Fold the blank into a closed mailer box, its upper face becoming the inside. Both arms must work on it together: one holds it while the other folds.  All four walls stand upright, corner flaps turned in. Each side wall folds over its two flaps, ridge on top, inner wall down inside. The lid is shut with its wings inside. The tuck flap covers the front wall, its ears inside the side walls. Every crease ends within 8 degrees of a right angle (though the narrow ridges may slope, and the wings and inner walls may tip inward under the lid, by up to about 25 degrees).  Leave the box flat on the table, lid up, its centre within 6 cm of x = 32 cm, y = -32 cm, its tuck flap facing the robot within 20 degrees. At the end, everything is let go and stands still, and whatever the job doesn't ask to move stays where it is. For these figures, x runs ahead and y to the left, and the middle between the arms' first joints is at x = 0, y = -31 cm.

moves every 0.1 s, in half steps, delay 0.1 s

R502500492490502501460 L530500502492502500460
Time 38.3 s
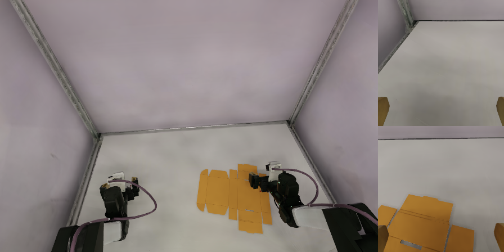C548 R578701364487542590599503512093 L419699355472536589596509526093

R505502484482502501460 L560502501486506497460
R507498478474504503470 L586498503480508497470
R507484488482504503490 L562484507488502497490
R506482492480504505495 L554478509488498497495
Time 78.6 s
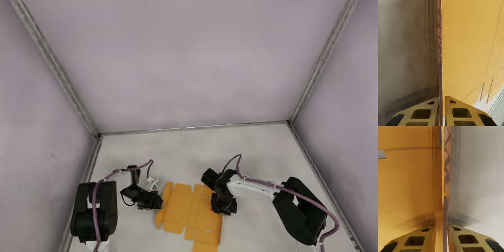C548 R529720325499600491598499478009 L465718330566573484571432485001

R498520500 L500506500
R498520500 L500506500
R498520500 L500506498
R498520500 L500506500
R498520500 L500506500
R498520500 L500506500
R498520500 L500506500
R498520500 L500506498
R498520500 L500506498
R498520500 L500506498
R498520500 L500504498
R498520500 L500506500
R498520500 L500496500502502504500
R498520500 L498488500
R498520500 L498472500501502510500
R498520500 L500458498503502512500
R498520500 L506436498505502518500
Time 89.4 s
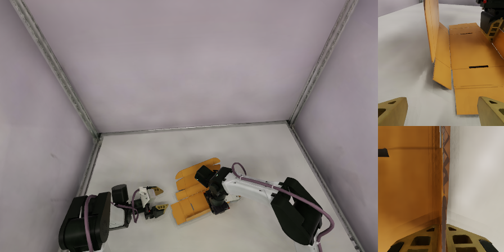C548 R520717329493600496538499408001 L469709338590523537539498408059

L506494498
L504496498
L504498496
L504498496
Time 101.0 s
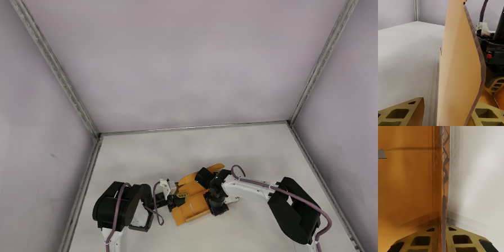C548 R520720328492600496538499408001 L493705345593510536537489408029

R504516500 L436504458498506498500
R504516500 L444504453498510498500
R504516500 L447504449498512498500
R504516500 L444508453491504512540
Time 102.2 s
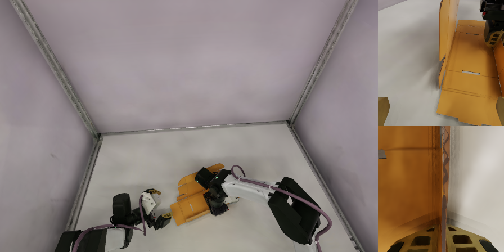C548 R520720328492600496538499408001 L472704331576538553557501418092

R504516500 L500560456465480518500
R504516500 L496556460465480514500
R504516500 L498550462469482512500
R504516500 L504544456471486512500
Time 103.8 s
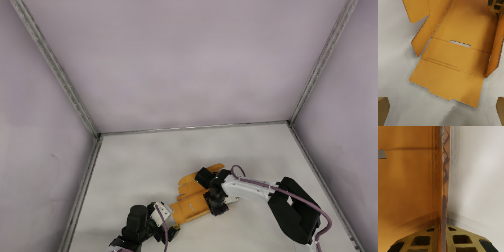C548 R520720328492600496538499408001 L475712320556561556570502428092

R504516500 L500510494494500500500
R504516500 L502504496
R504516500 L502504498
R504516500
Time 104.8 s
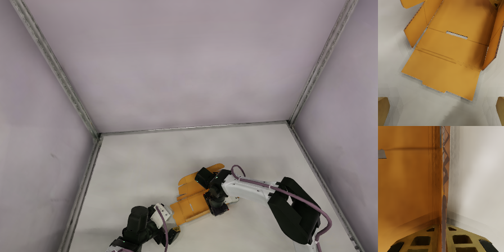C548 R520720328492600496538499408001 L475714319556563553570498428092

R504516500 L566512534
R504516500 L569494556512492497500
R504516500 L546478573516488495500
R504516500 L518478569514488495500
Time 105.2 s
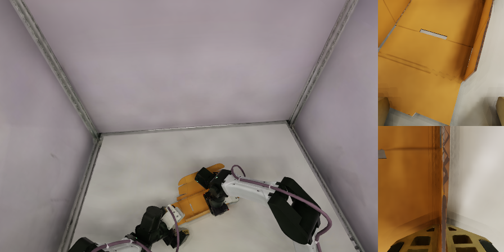C548 R520720329492600496538499407001 L484720319557567548567497426092

R502516498 L505480564508492494500
R502516498 L497480562508494494500
R502516498 L497480556508496494500
R504516498 L499480550508498496500
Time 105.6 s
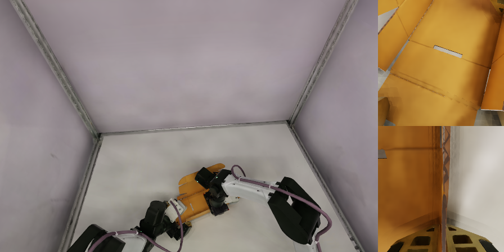C548 R520720329492600496537499407001 L486719325555566552570498428092

R504516498 L510482543508516496500
R502516498 L514482539508530496500
R502516498 L518484533506542496500
R504516498 L521486523506550498500
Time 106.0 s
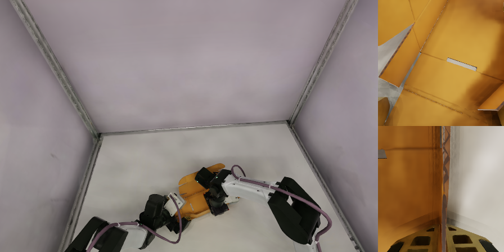C548 R520720329492600496537499407001 L486719331558564550566498425092

R504516498 L520490509504540498500
R502516498 L512492501504528498500
R502516498 L510494493502518498488
R504516498 L510494495502512498488
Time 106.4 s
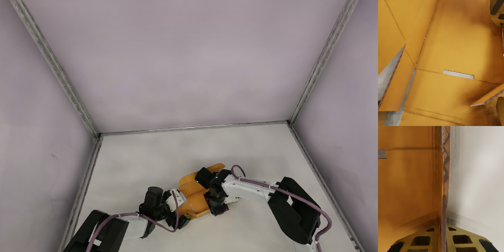C548 R520720329492600496537499407001 L488718332566564541554498416090

R504516498 L512492497502508498479
R502516498 L514492495502506498485
R502516498 L516492497502504498480
R504516498 L520492497502504498487
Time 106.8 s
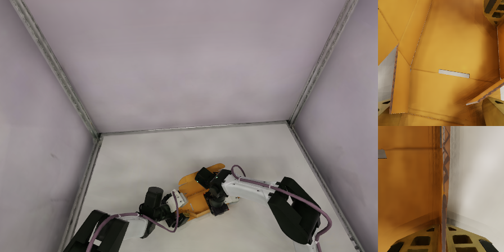C548 R520720329492600496537499407001 L489718332567564539552498415064

R502516498 L518492501502502498486
R502516498 L516492507504500498492
R502516498 L513492511504498498490
R502516498 L515492515504498500493
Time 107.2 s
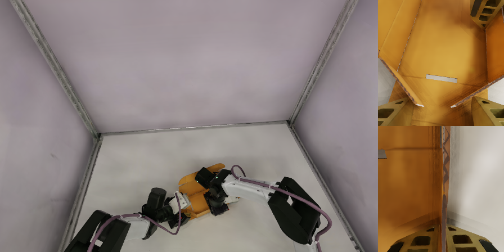C548 R520720329492600496537499407001 L492718330568564537550497413047

R502516498 L515492517506496500492
R502516498 L517492521506496498495
R502516498 L515488523506496498500
R502516498 L513486527508496498500
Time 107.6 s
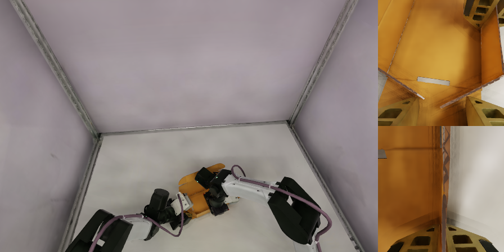C548 R520720329492600496537499407001 L494719328567565535549496413038

R502516498 L511482527508496498500
R504516498 L509482527508498496500
R504516498 L507482526508498496500
R504516498 L507484526508498496500
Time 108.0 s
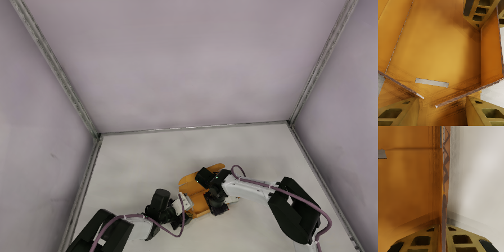C548 R520720329492600496537499407001 L494719328567565536550496413038

R502516498 L507484526508498496500
R504516498 L505484524508498496500
R504516498 L501488516506498498500
R504516498 L499494510
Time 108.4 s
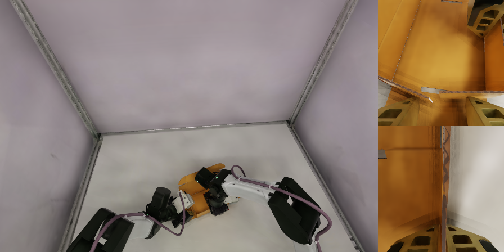C548 R520720329492600496537499407001 L495718331568564537550497413038

R502516498 L498498504
R504516498
R502516498
R502516498
R504516498
R504516498 L504500502500512500500
R502516498 L508500502500522500500
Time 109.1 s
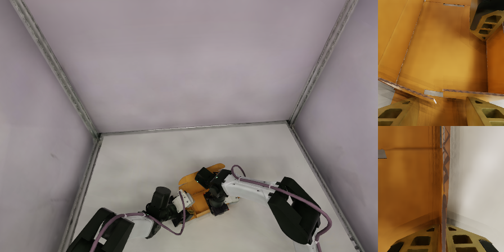C548 R520720329492600496537499407001 L495717332568563538550499413038

R502516498 L510502501500530500500
R504516498 L509508488496534502500
R504516498 L505514474492528502500
R502516498 L504516470490522501500
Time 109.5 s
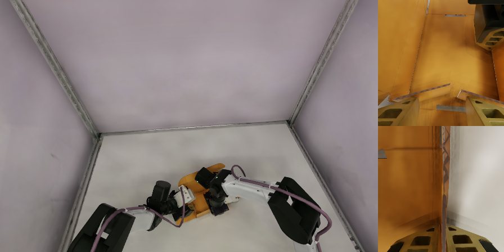C548 R520720329492600496537499407001 L497715336571561535543502410038

R504516498 L500516470490516501500
R504516498 L499514474490512499500
R504516498 L489510473492510500500
R504516498 L481510473492508500500
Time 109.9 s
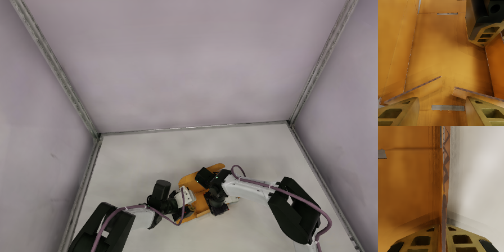C548 R520720329492600496537499407001 L497716334572562531538502408038

R504516498 L477508473492506500500
R504516498 L483506473494506500500
R502516498 L486504469494506500500
R504516498 L484504465494506500500
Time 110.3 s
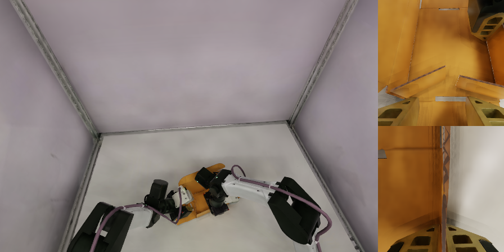C548 R520720329492600496537499407001 L495716335572562530538501407038

R504516498 L480502465494506500500
R504516498 L478498465496506500500
R504516498 L484494469496506498500
R504516498 L490496469496506498500
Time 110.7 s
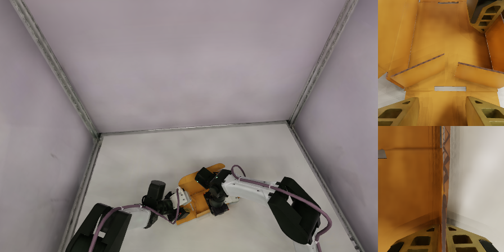C548 R520720329492600496537499407001 L492717333572563530538500407038

R502516498 L496498472496506498500
R504516498 L496500472496506500500
R504516498 L496500472496506500500
R504516498 L496500472496504500500
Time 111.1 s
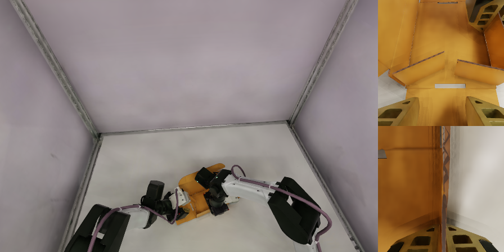C548 R520720329492600496537499407001 L492717333572563529537500407038

R504516498 L497498478
R504516498 L499500488
R504516498 L500500494
R504516498
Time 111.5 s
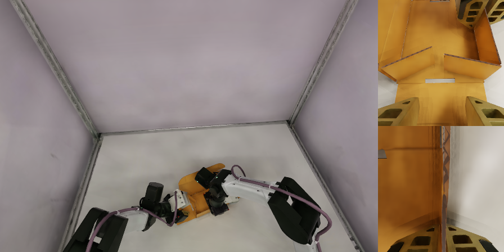C548 R520720329492600496537499407001 L491716330573563527536499407038

R504516498
R504516498
R504516498
R504516498
R502508498
R500500500
R500500500498498498514
R498500502498498498509
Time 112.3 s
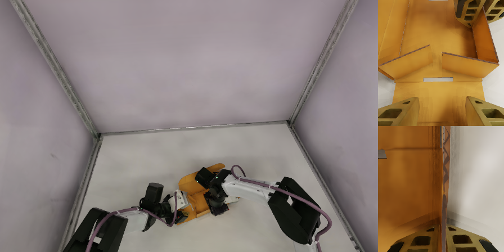C548 R520720329492600496537499407002 L491716330573563527535499406038

R498500502500498498506
R496500508
R496500508
R496500508
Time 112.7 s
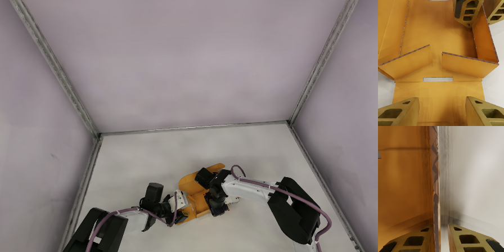C548 R520720328493600495538498407010 L491716330573563527535499406038

R496500506
R498500506502498500511
R498500506502498500511
R495500510502498500507
R495500514
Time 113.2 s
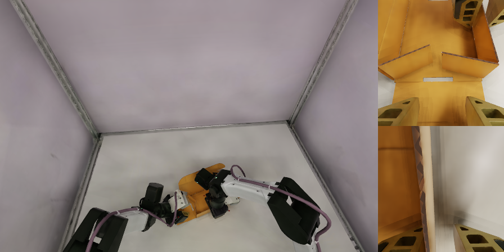C548 R521720327494600493538496408019 L491716330573563527535499406038

R495500514
R493500514
R493482514
R493466516
R493436514508498498500
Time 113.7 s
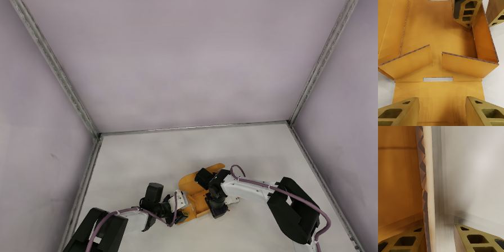C548 R520720327494600493538496408020 L491716330573563527535499406038

R498408508508496492500
R506390500509496486500
R542408496505488486512
R582432496503480488512
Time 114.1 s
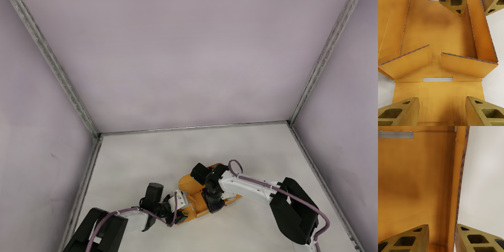C548 R517712330495600498540500409023 L491716330573563527535499406038

R602446500500476492507
R614448508502474494500 L496492498498492500506
R612450512504472498500 L492482494498484500506
R602454508504470498500 L490478493496480502500
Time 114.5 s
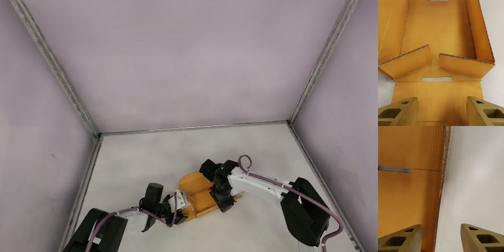C548 R529709331499600496549497413032 L491716329573563527536498407041

R600456507504468500500 L490482499494470504500
R598456509506466500500 L494490500490464503500
R594458509506466500500 L494502494488462505500
R596458509506466500500 L492498500488460505500
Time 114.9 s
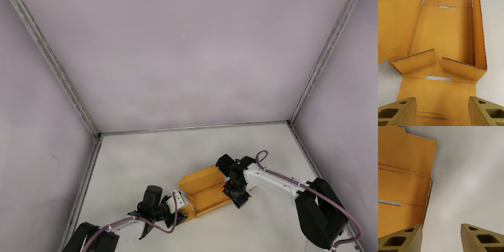C548 R541708333499600495559497419032 L490712328570563534545498411043

R598460509506464500500 L491492510490456505500
R594462507506466500500 L491490512492456504500
R566462502508428500500 L489494509490450505500
R536464494508388502500 L488498507486446507500
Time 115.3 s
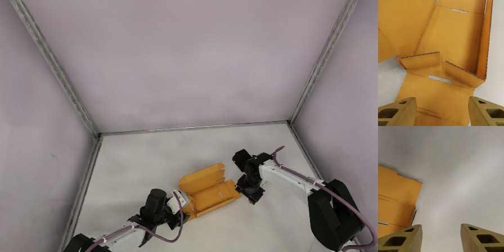C548 R555707336499600495570497428032 L490709328563565543559496420043

R519466491508356502500 L487496509483440509500
R515468489508342502500 L485492513483436509500
R513468491508334502500 L487486519485432509500
R513466491508332502500 L488478529490432507500
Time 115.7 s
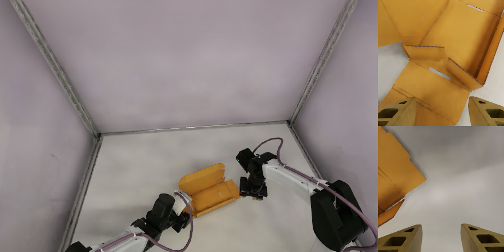C548 R558707337499600496597500477032 L491709326551570550575493435043

R512466493508330504500 L490474532492430508500
R512466493508330504500 L488478529492430508500
R512466493508330504500 L491488526491430510500
R511466491508328504500 L489500523487430511500
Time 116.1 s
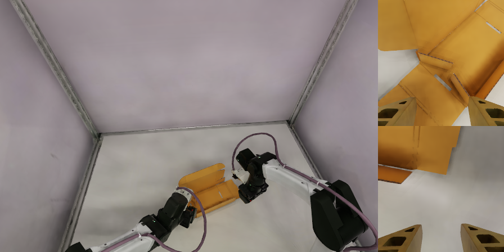C548 R558707337499600495578504563032 L493704329533573559591490461043

R502472500511368517500 L485508521487430513500
R491480510510408529500 L485508519487432513500
R481486519510440543500 L487508517489432515500
R470490530511458553500 L487508515489432515500
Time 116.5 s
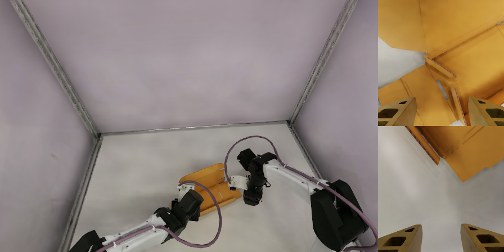C548 R558707336498600494529506595032 L495704331517578561598490485043

R462494534509466557500 L485510511489432517500
R456498534509468559500 L483510509489434517500
R452502531507468558500 L487512509491440520500
R452500533507470560500 L493512512491446520500
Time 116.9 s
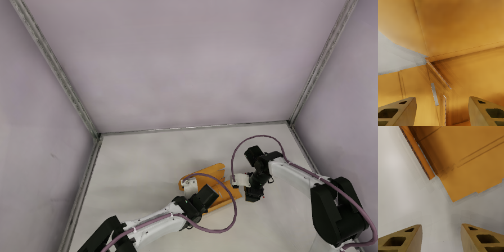C548 R556710341476597494509509599032 L498704334497582557598491518043

R452496533507470560500 L486512505495462520500
R452492537507472562500 L478510499497474520500
R452482541511474561500 L470508492499486520500
R454472544513478557500 L476506497501490520500
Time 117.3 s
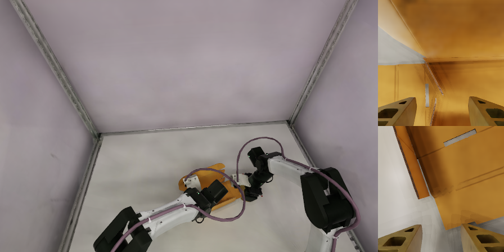C548 R551716344456589486494513599032 L500705336487584552594493534043

R460466540513480551500 L482506499501494518500
R468462532512486541500 L484506501501496518500
R473464527510490537500 L488506501501498514500
R477464523508492534500 L488502501501498510500
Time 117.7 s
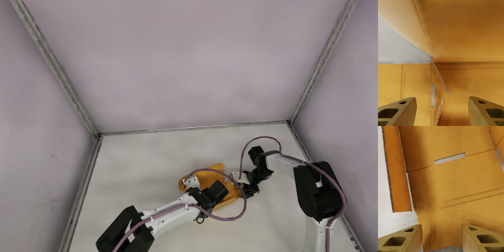C548 R548718348443580483483509598032 L499705336482584552593497537043

R477466527508492534500 L492500502502498506500
R478468529506492534500
R479468525506492534500
R483464517504496528500
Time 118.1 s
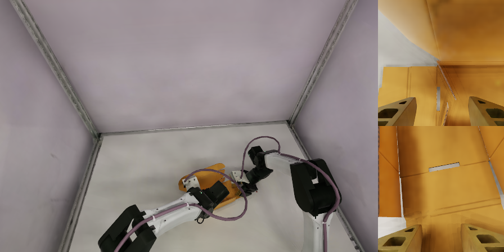C548 R545719350436574481477505597032 L497705336479582552593500538043

R489464509501498522500
R492464508501500516500
R494464508499502514500
R496464506497502514500
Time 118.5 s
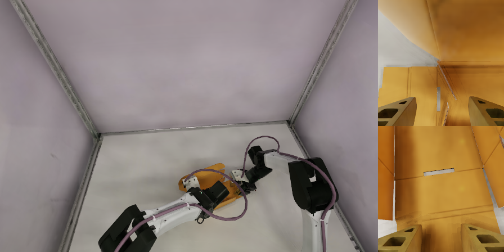C548 R544719351433572481474502597032 L497705336478582552593500538043

R496464506497504514500
R496468502497504512500
R498478496496502508500
R496482494
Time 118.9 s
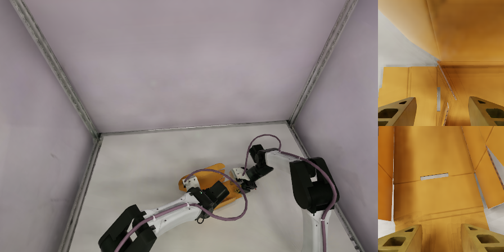C548 R544717352430568481476502597032 L497705336478582552593500538043

R498486498
R500490502
R500492504
R500492504
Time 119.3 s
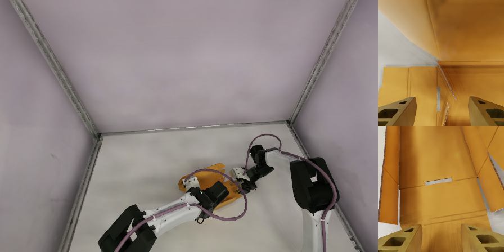C548 R543716351428567479476504597032 L497705336478582552593500538043

R500494504
R500494504
R500494504
R500494504
R500494502
R500496502
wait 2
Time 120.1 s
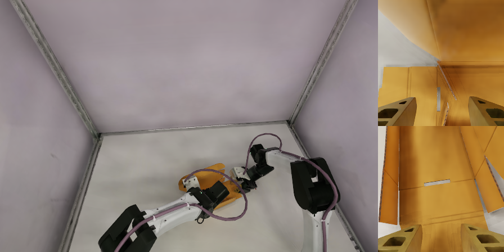C548 R543715352428567480476502597032 L497705336478582552593500538043

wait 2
R492510498 L500514498502502502500
R484516495 L498528500506502502500
R476524495 L498542498506502502500
R470530492 L492550500506500504500
R475538489 L492550504506500504500
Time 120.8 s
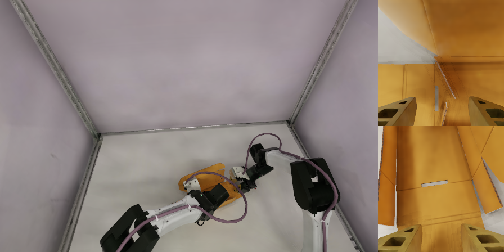C548 R542715352428567481476501597032 L498709335479582553593500537043

R482544491 L494546506506498502500
R490546495 L492530506506498502500
R494552496 L492514506506498502500
R495550490 L486504503506498502500
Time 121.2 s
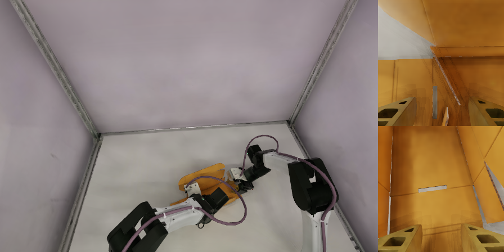C548 R540716352428567482476499597032 L498716335479582553593500537043

R495548488494500498500 L480502499506498504500
R495546486492500498500 L476502497506498504500
R495544486492500498500 L474498497506498504500
R495546484490500497500 L478492501506498502500
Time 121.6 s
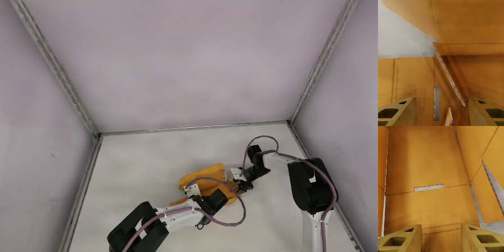C548 R540717353428567484476497597032 L497717334479583552593501537043

R497544484490500497500 L480488503508498502500
R497540484490500497500 L480484503508498500500
R499526490 L476484503508498502500
R499526490 L476480503508498500500
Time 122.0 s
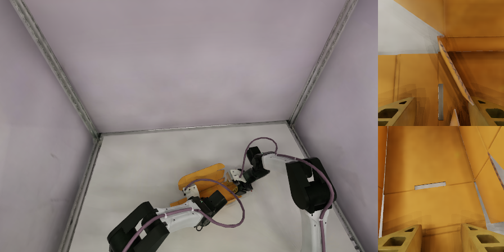C548 R540719352427566483476499597032 L496719333478583552593502537043

R501526490 L476476505508498500500
R503524490498498494500 L478474507508498498500
R505524490498498492500 L478472507508500498500
R505526490498498492500 L478474505508500498500
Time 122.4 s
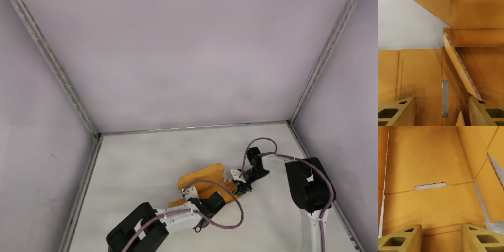C548 R539719352426565483477500597032 L495719333478583551593502537043

R506524492498498492500 L478476505508500500500
R507524490499498490500 L478476505508500500500
R506526492499498490500 L478476507508498500500
R506526492499498490500 L478474507508498500500
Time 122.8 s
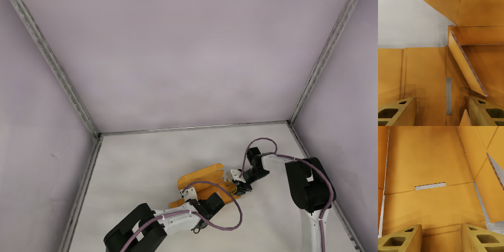C548 R539719352425564483477500597032 L494719332478583552593502536043

R507526490499498490500 L479474509508498498500
R506524492499498490500 L478476507508498500500
R507524490499498490500 L478476507508498500500
R507526490499496490500 L479476509508498500500
